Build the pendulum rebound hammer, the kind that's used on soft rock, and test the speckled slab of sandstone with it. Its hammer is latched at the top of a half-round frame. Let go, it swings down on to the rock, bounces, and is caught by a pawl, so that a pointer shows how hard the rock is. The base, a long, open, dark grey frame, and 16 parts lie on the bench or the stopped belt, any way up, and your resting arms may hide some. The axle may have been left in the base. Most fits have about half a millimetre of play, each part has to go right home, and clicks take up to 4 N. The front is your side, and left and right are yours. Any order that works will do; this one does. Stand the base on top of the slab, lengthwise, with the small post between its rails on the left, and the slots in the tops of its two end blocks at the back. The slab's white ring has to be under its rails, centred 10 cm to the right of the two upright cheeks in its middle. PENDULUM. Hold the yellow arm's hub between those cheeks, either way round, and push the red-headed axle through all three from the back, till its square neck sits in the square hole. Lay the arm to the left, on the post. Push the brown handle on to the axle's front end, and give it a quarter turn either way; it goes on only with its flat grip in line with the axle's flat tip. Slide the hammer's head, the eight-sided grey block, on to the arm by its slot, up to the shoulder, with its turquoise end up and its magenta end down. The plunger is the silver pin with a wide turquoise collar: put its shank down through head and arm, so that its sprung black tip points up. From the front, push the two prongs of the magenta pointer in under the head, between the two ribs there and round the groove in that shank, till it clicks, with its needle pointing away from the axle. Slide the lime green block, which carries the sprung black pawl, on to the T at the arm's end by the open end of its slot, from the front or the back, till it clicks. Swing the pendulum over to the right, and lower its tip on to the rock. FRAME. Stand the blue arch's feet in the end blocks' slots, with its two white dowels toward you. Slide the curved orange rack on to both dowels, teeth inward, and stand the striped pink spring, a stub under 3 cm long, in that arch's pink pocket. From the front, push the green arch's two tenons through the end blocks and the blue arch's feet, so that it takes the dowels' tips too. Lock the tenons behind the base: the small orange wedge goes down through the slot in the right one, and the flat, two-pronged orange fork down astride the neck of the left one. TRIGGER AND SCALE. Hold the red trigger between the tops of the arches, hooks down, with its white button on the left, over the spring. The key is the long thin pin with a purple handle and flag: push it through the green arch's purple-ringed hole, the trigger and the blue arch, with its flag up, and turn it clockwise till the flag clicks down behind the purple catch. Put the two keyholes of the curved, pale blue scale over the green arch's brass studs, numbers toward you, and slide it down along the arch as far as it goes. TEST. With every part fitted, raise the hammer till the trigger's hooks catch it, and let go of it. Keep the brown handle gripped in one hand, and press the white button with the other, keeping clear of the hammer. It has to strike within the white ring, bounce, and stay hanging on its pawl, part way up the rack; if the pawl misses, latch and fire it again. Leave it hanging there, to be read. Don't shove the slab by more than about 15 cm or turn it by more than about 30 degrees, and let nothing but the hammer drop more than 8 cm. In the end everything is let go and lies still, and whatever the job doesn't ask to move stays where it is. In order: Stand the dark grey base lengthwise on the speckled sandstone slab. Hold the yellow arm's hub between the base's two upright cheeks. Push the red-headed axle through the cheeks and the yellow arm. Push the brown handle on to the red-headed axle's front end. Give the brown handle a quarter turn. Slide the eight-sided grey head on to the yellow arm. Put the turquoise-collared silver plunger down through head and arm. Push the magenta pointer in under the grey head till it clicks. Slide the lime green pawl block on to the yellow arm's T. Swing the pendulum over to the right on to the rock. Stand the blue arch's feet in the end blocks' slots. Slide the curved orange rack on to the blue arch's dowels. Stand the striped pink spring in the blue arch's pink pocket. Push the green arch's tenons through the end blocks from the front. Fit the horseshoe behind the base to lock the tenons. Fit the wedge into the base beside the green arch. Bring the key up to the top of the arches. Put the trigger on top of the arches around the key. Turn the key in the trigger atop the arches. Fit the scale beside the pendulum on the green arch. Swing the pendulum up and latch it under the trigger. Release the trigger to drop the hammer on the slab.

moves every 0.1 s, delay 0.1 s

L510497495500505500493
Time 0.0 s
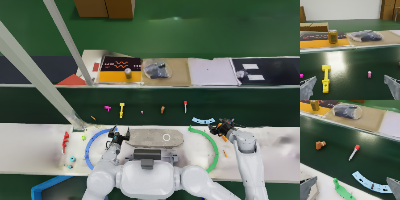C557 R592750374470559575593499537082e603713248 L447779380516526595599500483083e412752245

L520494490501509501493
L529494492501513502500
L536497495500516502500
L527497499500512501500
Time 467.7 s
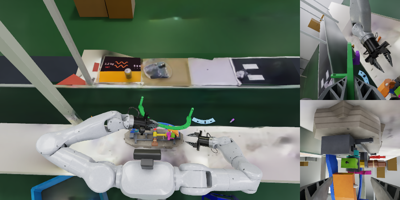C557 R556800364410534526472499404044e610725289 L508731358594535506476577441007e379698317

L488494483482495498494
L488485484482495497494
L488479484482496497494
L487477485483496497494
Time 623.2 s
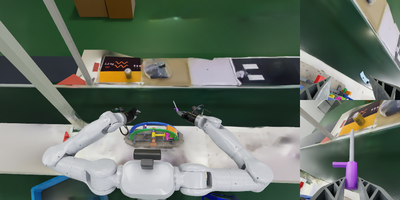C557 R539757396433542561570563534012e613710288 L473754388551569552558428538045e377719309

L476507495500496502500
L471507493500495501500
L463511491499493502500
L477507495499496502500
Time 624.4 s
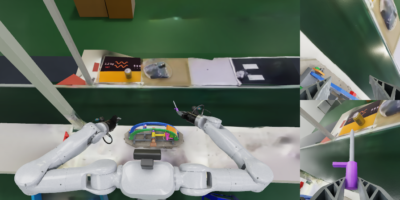C557 R539757396433542561570563534012e613710288 L440763380537572559552432551045e374689282

L476507494499496501500
L470507493499495501500
L462508492499493502500
L477505495499496502500
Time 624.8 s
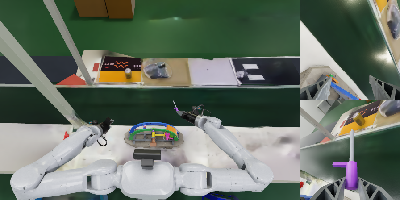C557 R539757396433542561570563534012e613710288 L429766378532573561549433555045e377683277

L477505494499496502500
L470505493499495501500
L462506492499494502500e506493484
L476503495500496502500e503500488
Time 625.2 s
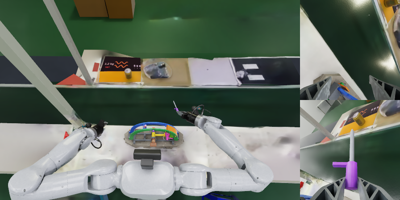C557 R539757396433542561570563534012e613710288 L418769375526575561547435559045e379678273

L477503496500496501500
L471505494499495501500
L462506493498493502500
L477503495499496501500
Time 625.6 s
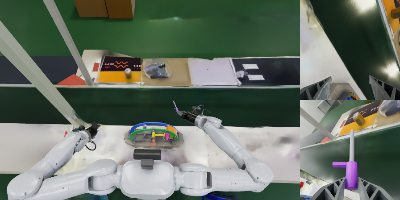C557 R539757396433542561570563534012e613710288 L407770373521576562544436563045e381677269

L477505495498496501500
L471508494497495501500e500505493
L463509493496494502500e499506493
L478504498499497501500
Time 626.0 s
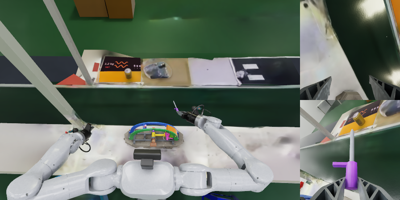C557 R539757396433542561570563534012e613710288 L396773370516579560541440569045e381677268

L479506498497497501500
L472510496494495500500
L465512496493494501500
L479507498496497501500
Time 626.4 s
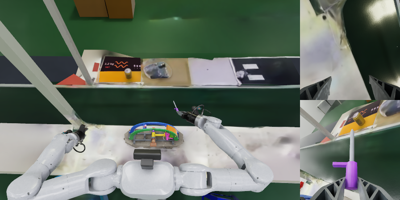C557 R539757396433542561570563534012e613710288 L385777368511583555537445575045e380679268

L480509499495497501500e495512501
L474513498492496501500e492516504
L468514500492494501500
L481508501495496500500
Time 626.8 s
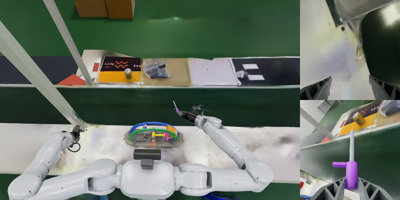C557 R539757396433542561570563534012e613710288 L374782366507588546533454583045e378682271

L481509500494497500500
L474514498491496500500
L467516499490494501500
L468516500490493501500e492522515
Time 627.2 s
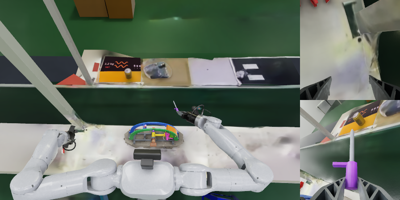C557 R539757396433542561570563534012e613710288 L364787365503593536527465590045e376687276

L469517500490493500500e492525516
L471516501491494500500
L470516501491493500500
L470515501491492500500
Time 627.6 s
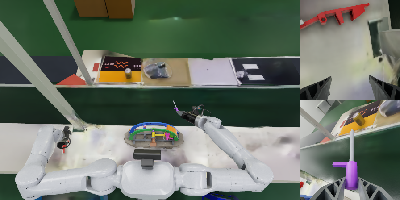C557 R539757396433542561570563534012e613710288 L351794363500598521518480596045e373696283

L472514501492493500500
L475513502492493500500
L478512502493493500500
L482510504495495500500
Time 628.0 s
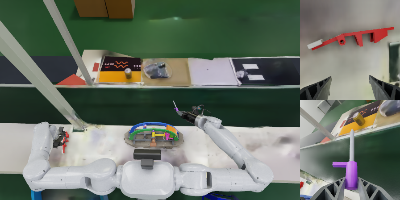C557 R539757396433542561570563534012e613710288 L340800362498600508508492599045e372705291

L485508502496496500500
L489506501496496500500
L492505501497496500500
L494505501498497499500
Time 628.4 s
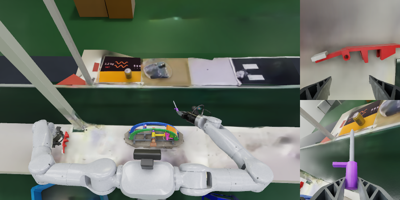C557 R539757396433542561570563534012e613710288 L335803362497600502502498600045e373709297

L494504500498498500500
L494504500498498500500
L494504501498498500500
L494503502498497500500
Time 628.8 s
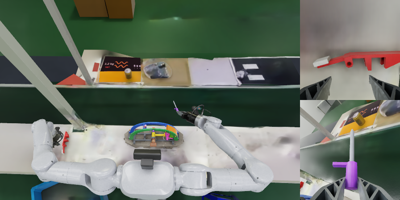C557 R539757396433542561570563534012e613710288 L332805361497600498499502600045e374712300

L496502503
L499500503
hold
L501499502
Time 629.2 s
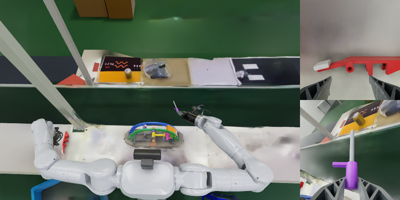C557 R539757396433542561570563534012e613710288 L331805362497600497497503600045e374713302

hold
hold
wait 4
L500506499500495500478
L500512498500490500478
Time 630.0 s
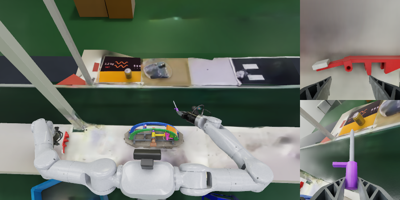C557 R539757396433542561570563534012e613710288 L331805362497600498495502600037e374714303

L501517497499488500487
L502517496499489500500
L502516497500491500500
L501513497500492500500
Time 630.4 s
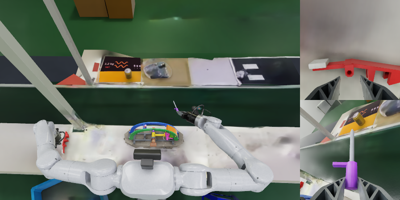C557 R539757396433542561570563534012e613710288 L331811361496600497479502598024e375717303

L501508498500495500500
L501506499
L500507499
L500509500500498500500
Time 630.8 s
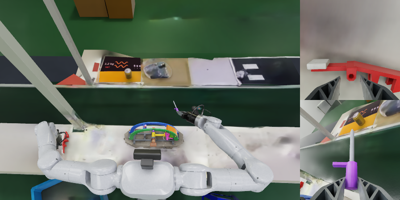C557 R539757396433542561570563534012e613710288 L331814361497600497475502597024e376720303

L500509499e503514500
L500508499e504515499
L503506499
L502503499
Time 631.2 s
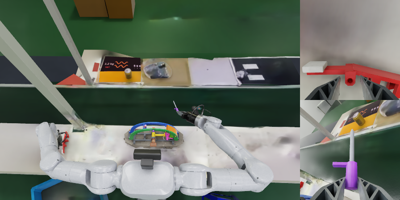C557 R539757396433542561570563534012e613710288 L331816361496600497473502596024e376723304

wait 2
L501502499
L501503500
L501505500
L500506500
